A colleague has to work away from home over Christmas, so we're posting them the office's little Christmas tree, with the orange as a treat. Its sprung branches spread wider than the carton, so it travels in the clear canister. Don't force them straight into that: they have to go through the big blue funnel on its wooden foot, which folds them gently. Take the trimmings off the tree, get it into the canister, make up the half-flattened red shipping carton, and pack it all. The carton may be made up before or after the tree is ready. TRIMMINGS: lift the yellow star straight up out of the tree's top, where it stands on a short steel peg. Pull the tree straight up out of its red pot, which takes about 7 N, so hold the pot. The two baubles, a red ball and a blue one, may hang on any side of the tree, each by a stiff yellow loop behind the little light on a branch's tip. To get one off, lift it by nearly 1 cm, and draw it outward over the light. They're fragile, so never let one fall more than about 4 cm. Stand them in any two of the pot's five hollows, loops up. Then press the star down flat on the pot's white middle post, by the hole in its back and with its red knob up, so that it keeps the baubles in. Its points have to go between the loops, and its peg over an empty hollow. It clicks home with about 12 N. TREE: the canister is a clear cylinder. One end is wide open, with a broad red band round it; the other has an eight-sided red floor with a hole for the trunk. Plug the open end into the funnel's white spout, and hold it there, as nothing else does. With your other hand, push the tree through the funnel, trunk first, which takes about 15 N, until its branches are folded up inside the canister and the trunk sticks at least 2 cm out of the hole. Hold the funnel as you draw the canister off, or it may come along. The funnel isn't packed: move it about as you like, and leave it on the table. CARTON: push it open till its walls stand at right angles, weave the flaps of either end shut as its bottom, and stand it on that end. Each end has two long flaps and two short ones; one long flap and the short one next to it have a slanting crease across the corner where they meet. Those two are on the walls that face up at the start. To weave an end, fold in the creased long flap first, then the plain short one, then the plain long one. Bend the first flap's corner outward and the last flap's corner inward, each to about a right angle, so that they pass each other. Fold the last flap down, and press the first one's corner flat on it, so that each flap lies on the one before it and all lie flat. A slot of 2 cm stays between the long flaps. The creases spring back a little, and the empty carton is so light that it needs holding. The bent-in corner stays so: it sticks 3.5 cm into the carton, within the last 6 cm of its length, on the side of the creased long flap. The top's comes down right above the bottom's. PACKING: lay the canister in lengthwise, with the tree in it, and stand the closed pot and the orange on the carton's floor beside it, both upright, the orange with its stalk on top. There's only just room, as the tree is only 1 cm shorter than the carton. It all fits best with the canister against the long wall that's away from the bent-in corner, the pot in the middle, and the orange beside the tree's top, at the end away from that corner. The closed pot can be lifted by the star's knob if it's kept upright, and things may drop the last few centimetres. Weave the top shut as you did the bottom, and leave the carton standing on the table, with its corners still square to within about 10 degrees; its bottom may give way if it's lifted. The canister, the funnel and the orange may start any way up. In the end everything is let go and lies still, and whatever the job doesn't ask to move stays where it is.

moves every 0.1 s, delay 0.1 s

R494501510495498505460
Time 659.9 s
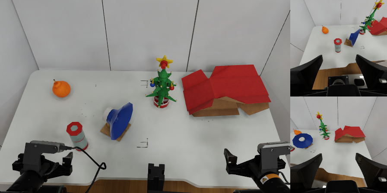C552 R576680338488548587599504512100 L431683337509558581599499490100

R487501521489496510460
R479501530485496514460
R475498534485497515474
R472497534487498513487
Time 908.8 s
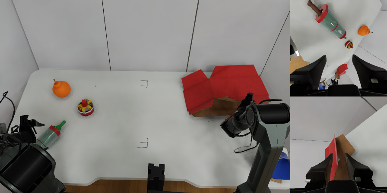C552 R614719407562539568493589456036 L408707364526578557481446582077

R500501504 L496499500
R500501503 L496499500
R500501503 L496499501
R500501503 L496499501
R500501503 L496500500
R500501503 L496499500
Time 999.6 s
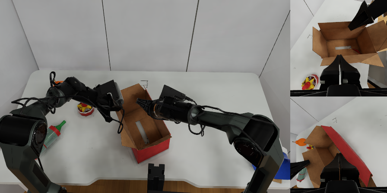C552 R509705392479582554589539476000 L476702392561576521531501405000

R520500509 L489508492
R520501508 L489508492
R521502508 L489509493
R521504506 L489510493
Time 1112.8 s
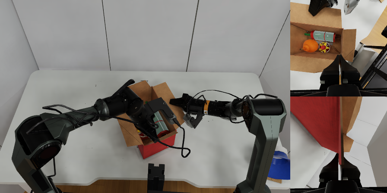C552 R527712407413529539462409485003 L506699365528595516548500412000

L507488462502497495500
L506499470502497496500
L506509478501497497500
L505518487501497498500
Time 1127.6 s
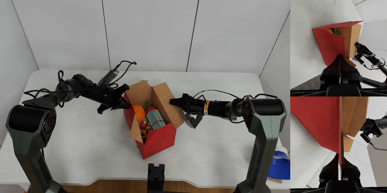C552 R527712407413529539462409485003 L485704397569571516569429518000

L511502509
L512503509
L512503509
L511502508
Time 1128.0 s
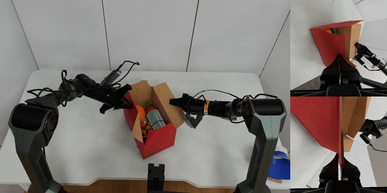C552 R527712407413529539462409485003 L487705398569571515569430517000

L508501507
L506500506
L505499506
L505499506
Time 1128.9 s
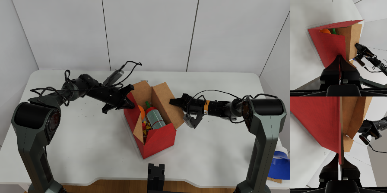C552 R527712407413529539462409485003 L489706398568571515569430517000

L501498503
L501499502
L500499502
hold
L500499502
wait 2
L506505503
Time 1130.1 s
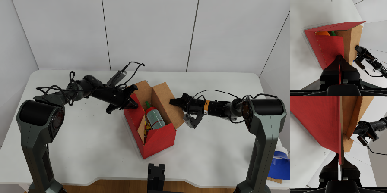C552 R527712407413529539462409485003 L493709401569570517568429518000

L504521502
L501515500
L499511497
L497501495
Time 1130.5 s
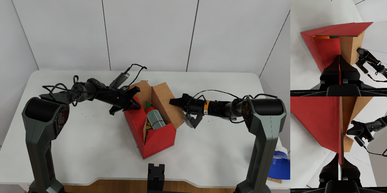C552 R527712407413529539462409485003 L495713402570570518567428517000

L496493494
L493487493
L490482494
L487472503501499502500
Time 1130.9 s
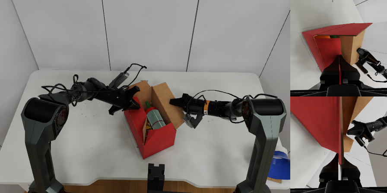C552 R527712407413529539462409485003 L494713402569570518568429519000

L485465512502497503500
L485461522503495504500
L486462525503495505500
L488466528502495506500
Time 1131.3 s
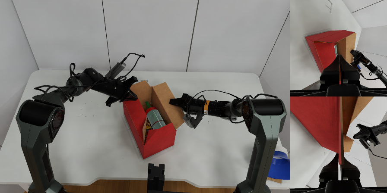C552 R527712407413529539462409485003 L492702408566571523569430520000

L489470530502494507500
L491482535500492509500
L493492537498491510500
L493500525497493508500
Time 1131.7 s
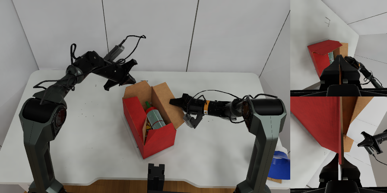C552 R527712407413529539462409485003 L490691420559574531571434523000

L497511516496495507500
L500518512496497507500
L502518512496498507500
L501518508496499506500
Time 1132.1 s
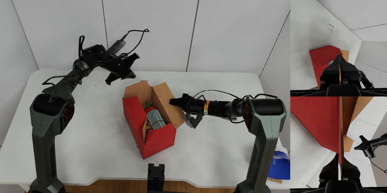C552 R527712407413529539462409485003 L490694428552579532573439530000

L500516504496499505500
L499513502497500504500
L499511501498500504500
L498509500498500503500
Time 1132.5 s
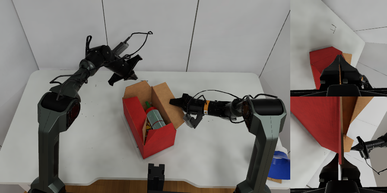C552 R527712407413529539462409485003 L491699430549582530575443533000

L498509500498500503500
L498509500498500503500
L498509500498501503500
L498506499498501503500
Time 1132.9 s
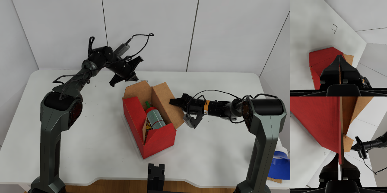C552 R527712407413529539462409485003 L492702431548583529575444535000

L497503498
L496501498
L496500498
L496500498
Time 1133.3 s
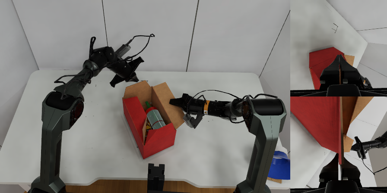C552 R527712407413529539462409485003 L492703431548584527576445535000

L496501498
L496501498
L496501498
L496501498
L496501498
L496501498
L496501498
L496501498
L497500498
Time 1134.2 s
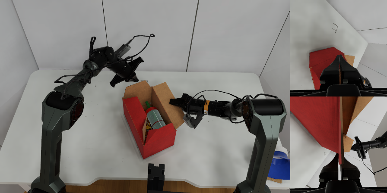C552 R527712407413529539462409485003 L492703431547584527576446535000

L498500499
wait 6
L501499497
L503500494
L504501491
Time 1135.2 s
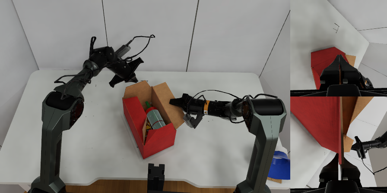C552 R527712407413529539462409485003 L491704430546585526577447535000

L505501490
L507500488
L509500485
L511501482
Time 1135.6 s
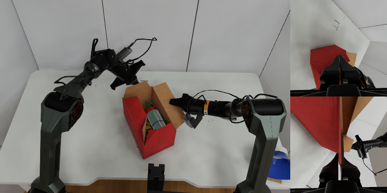C552 R527712407413529539462409485003 L493704426546585526578448535000

L511501480
L510505480
L509508481
L508513484
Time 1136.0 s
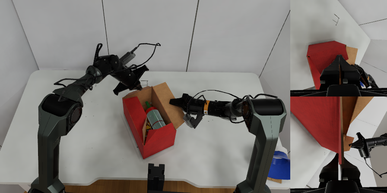C552 R527712407413529539462409485003 L496705421546585526578447534000

L508516485
L507520487
L506522489
L505523492
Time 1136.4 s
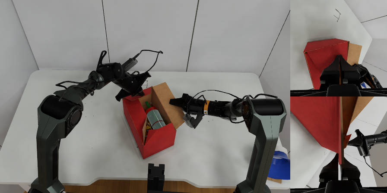C552 R527712407413529539462409485003 L498709416545585527578447534000

L504522495
L503517496
L501515496
L500506496
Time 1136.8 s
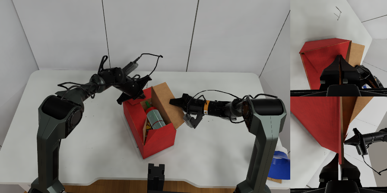C552 R527712407413529539462409485003 L499712416546584529577446534000

L500498496
L498493496
L497488497
L492482493502505502500
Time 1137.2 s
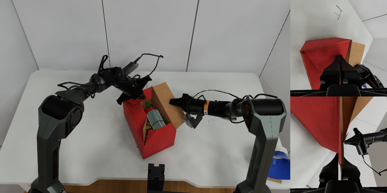C552 R527712407413529539462409485003 L499712415546585527577447534000

L487477488505510504500
L482476484507515506500
L480480480507517507500
L480485481506516507500
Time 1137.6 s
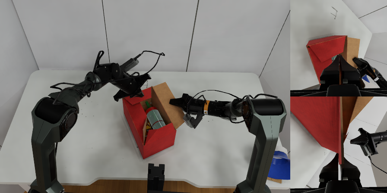C552 R527712407413529539462409485003 L498705412546585527581447525000

L482488483505514507500
L488494489503509505500
L492499494501504503500
L495502497
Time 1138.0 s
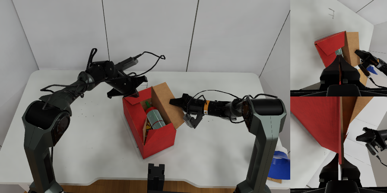C552 R527712407413529539462409485003 L493699407545586525587452509000

L495503497
L496502497
L496502498
L496502498
L496502498
L496502498
L496502498
L496502498
L496502499
L496502499
L497501499
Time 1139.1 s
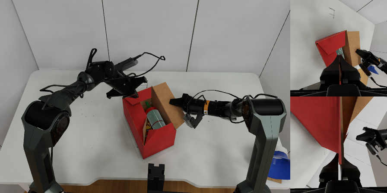C552 R527712407413529539462409485003 L492699406545586524588452508000

L498501499
L498501499
L498501499
L498501499
L498501499
L498501499
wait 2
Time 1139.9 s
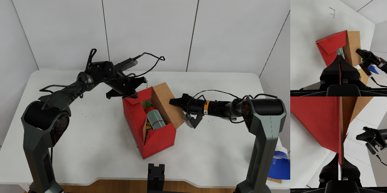C552 R527712407413529539462409485003 L492700406544586524588453508000

hold
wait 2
R500500500500500500515
R499500500500500500515
R499499499501500500510
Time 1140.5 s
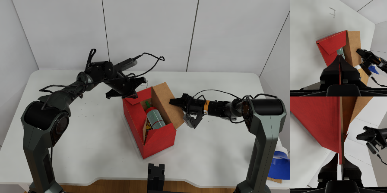C552 R527713407413530540462408487011 L492700406544586524588453508000

R498495499503499501500
R498495499504499501500
R498495499504498501500
R510491494504498501500
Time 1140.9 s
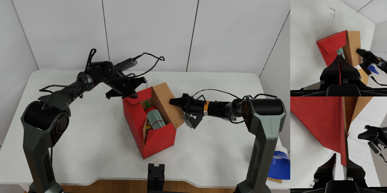C552 R528713407414531540462408489016 L492700406544586524588453508000

R521488489504498501500
R529485484503498501484
R532483483502498501484
R522488491496500503500
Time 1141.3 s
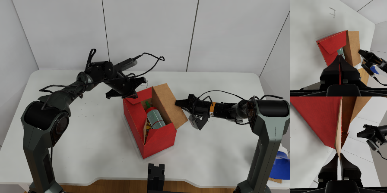C552 R534711405414530541463408489004 L492700406544586524588453508000

R515499499486504504500
R505502506479507507500
R503506510475509508500
R503511512474510508499
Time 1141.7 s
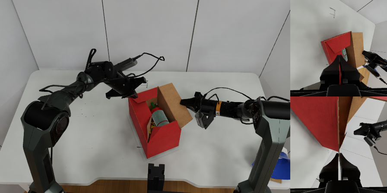C552 R537709404413530540466406496003 L492700406544586524588453508000

R503515513473511507499
R504520513471511506499
R505524514469512505499
R504528513467513504498
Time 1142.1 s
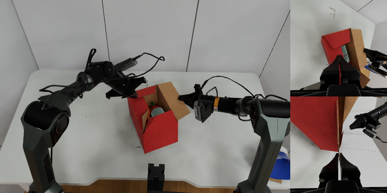C552 R536707408412528539476404516003 L492700406544586524588453508000

R504531512467514503498
R502534510466513502498
R500538508465513502498
R498541505464513501498
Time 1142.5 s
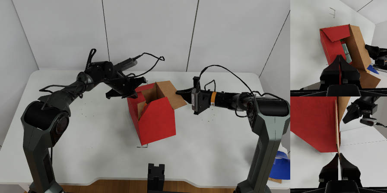C552 R534705414413529541490410542004 L492700406544586524588453508000

R494544502463512501498
R490546499463510501498
R488549498461510502498 L501502498
R489548493466508500497 L500502487499504501500
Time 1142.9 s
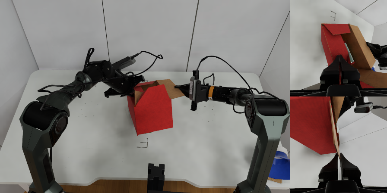C552 R532703419415531542500420560005 L490699408544586526587452509000

R490544490473506498496 L498502477500507503500
R491541487478504497496 L496502469500508504500
R491542486479503496495 L496503465500509504500
R489535486480503496495 L495504465500509505500
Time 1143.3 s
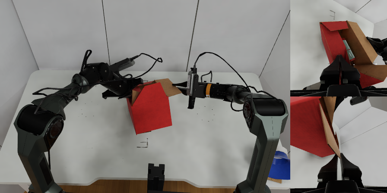C552 R530702420415533541504426568007 L489697403544586527589454503000

R487528486481503497495 L494505464500509505500
R485524485482503497494 L495507464499509505500
R485520484483502498494 L496509465497509505500
R486517483484502499494 L498512467495508505500
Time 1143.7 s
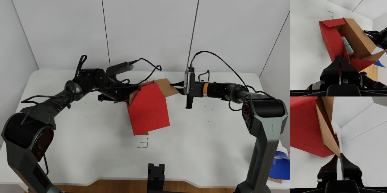C552 R528702420416536541504429570008 L487694397544585530590456495000

R488518484485501500494 L500514472494507504500
R488516484486501500494 L501515472493506504500
R489515484486501501494 L502515472493506504500
R488514484487501501494 L503515471493506504500
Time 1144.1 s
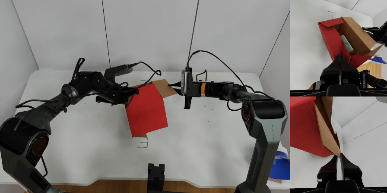C552 R526702419417540540502430572008 L485692393543585531590458489000

R488512484487501502494 L503515471493507504500
R488511484487502502494 L503516471493507504500
R487510484487502502493 L504516470493507504500
R488510485487501503493 L504516472492506504500
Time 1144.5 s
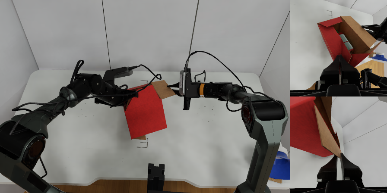C552 R524702417418541540501431572008 L484692390542585532591460486000

R490511487487501503493 L505516475492505503500
R491511488487502503493 L506516478491504503500
R491511489487502503493 L506516478491504502500
R491511489487502504493 L506516478491504502500
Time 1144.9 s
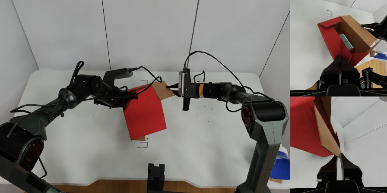C552 R524702416418542540500431573008 L484692389542585532591462484000

R491511489488502504493 L506516478491504502500
R491511489488501504493 L506516478491503502500
R491511489488501504493 L506516478491503502500
R491511489488501504493 L506516478491503502500
R491511489488502503493 L506516478491504502500
R492512489488502503493 L506516478491504502500
R492512489488502503493 L506516478491503502500
R491511489488501504493 L506516478490503502500
R491511489488501504493 L506516479490503502500
R500500500500500500493 L500500500500500500500
R500500500
R499501499 L501502498
R499501498 L501503497
R499501498502498499493 L501503497
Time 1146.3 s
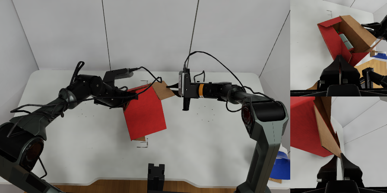C552 R524702416418542540500431573008 L484692389541585532591462483000

R499501498505497498493 L501503497
R499501497507495496493 L501503497
R499502496508495496494 L500502497
R500502495509495496494 L500502497
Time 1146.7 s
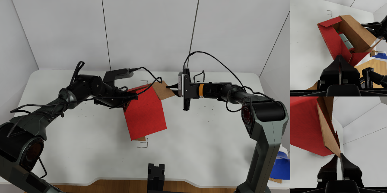C552 R524702417419542540496428569007 L484692389541585531591462483000

R501502494510495495494 L500502498
R501502493509495495495 L501502499
R501502492509494496496 L501501500
R502502491509494496496
